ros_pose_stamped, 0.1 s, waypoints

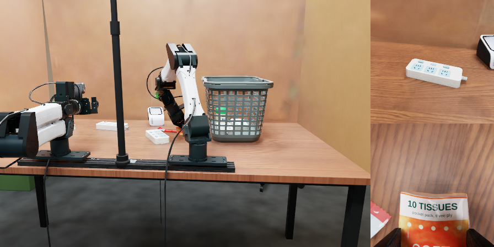R 395 -160 51, 22 -43 -88, -95 -28 -11, 45. L 242 249 177, 100 1 -10, 2 -100 8, 97. Camera -954 -287 381, 97 8 -22, 9 -100 0
right_pose: {position: {x: 0.3949, y: -0.1598, z: 0.0505}, orientation: {x: 0.767, y: -0.592, z: 0.225, w: 0.105}}
right_gripper: {position: 0.0449}
left_pose: {position: {x: 0.2420, y: 0.2491, z: 0.1768}, orientation: {x: 0.740, y: 0.035, z: 0.671, w: 0.022}}
left_gripper: {position: 0.0974}

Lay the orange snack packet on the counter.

right_pose: {position: {x: 0.3878, y: -0.1658, z: 0.0308}, orientation: {x: 0.766, y: -0.594, z: 0.212, w: 0.127}}
right_gripper: {position: 0.0438}
left_pose: {position: {x: 0.2420, y: 0.2491, z: 0.1774}, orientation: {x: 0.739, y: 0.035, z: 0.672, w: 0.022}}
